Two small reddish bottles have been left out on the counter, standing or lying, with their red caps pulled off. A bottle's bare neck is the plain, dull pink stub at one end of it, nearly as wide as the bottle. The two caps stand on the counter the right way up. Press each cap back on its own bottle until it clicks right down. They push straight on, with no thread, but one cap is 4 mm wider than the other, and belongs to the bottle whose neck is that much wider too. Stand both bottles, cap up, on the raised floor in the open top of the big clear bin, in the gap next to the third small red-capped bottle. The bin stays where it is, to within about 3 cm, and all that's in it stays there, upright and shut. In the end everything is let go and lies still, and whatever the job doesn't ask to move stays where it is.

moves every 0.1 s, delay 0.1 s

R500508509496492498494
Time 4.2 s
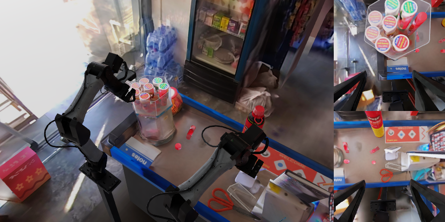C548 R574725385529589535579498438098 L458724475530588537578500437098

R501516517492484497494
R502529530486473494488
R503539537481465492488
R502543540478460490488
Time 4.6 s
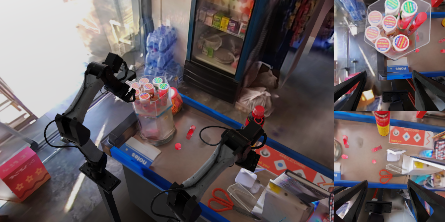C548 R574732394525591533590491458082 L458724475530588537578500437098

R503543539477458489488
R504542538477457488488
R504542538477457487488
R504541539477456487491
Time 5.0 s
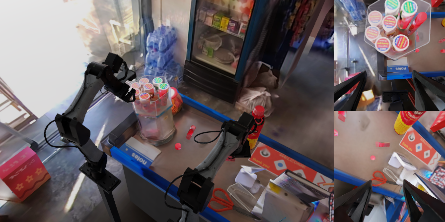C548 R575747408521596521597478504064 L458724475530588537578500437098

R505539539477456487500
R507535541478455486500
R508532543480455486500
R507531544480454486500
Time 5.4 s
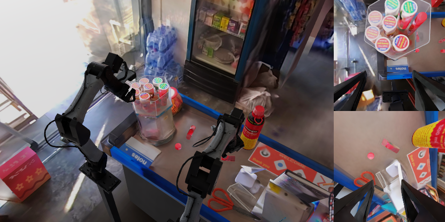C548 R575761419522597509586476546060 L458724475530588537578500437098

R507532544480454487500
R508536539479454487500
R508539534479454487500
R508538522480458488500
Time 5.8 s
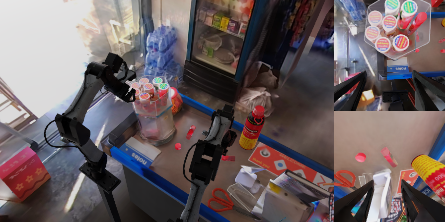C548 R576776434531595501549484586060 L458724475530588537578500437098

R507536514481462489500
R505527506484470491500
R502525499485477493500
R500519498489485495500
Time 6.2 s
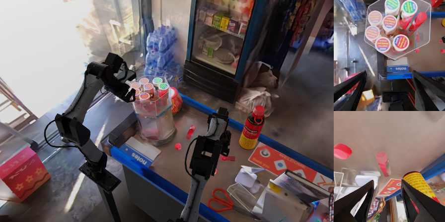C548 R578785439539592500518493598060 L458724475530588537578500437098

R500514498492490496500
R499511498495494498500
R499510498496496498500
R498510498496497499500
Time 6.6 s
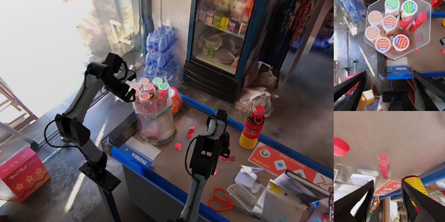C548 R579787439541591499512496599060 L458724475530588537578500437098

R498510498497498499500
R498509498497498499500
R498509498497498499500
R498508498497498499500
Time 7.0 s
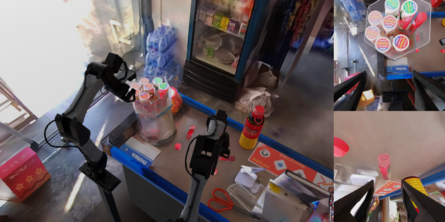C548 R579788438541591499511496599060 L458724475530588537578500437098

R498508498497498499500
R498508499497499499500
R498507499497499499500
R498507499497499499500
R499506499497499499500
R499506499498499498500
R499506499498499498500
R498506499497499499500
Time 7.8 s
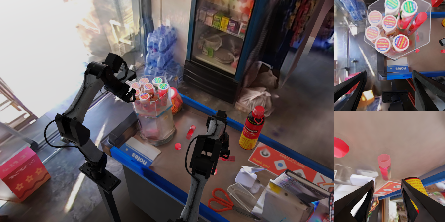C548 R579788438541591499510496599060 L458724475530588537578500437098

R498506499497499499500
R498505499497499499500
R498505499498499499500
R498505499
R498505499497499499500
R498505499497499499500
R498505499498499499500
R498505500
R498505499498499499500
R498505499498499499500
R498505499497499499500
R498505499497499499500
R498505499498499499500
R498504500
R498515497498498499500
R498525495498498499500
R498530493496498499500
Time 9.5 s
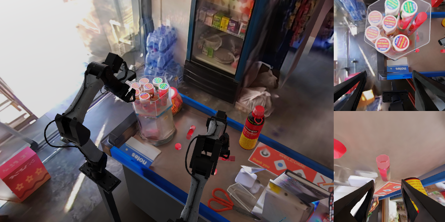C548 R579790439541591500510495599060 L458724475530588537578500437098

R498528493496498499500
R499523496497499499500
R499519495496499499500
R499515496496499499500
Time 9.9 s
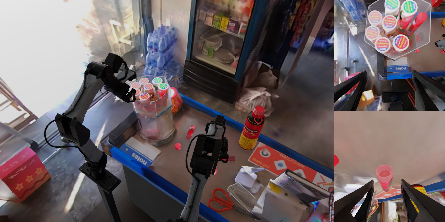C548 R579797438541591500510496599060 L458724475530588537578500437098

R499512496497499499500
R499510496497499499494
R499509496497499499494
R500508496497499499488
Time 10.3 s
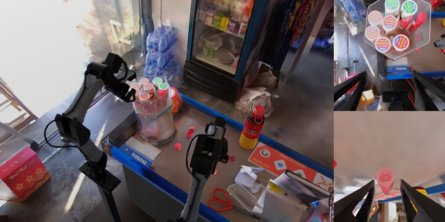C548 R579798438541591499510496599054 L458724475530588537578500437098

R500508496497499499488
R499508497497499499488
R499508497497499499488
R500508497497499499488
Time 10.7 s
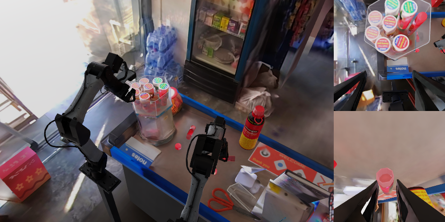C548 R579798438541591499510496599037 L458724475530588537578500437098

R500508496497499499488
R500508497497499499488
R500508497497499499488
R499508497497499499494
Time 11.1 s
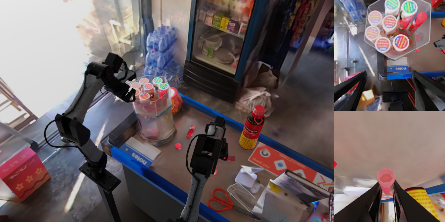C548 R579798438541591499510496599025 L458724475530588537578500437098

R500508497497499499494
R495496497499500504494
R491484497501502510504
R480470501506504520500
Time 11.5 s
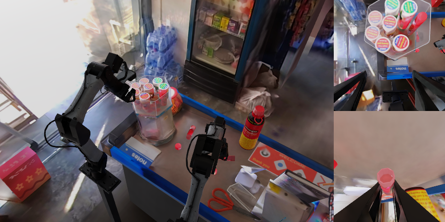C548 R578798437540592498510498600025 L458724475530588537578500437098

R472457510514507528500
R467457515519511534500
R462460517522513537500
R456467517522514541500
